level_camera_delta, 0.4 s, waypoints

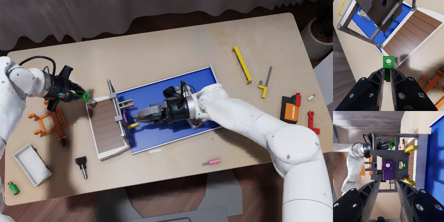R -88 857 258, -98 1 -18, 1 100 0, 38. L -292 870 351, 41 89 18, -42 36 -83, 9. Camera 999, 0 95 32, 100 0 0

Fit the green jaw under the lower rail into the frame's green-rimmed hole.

R500500500500500500499 L539488461481478457491
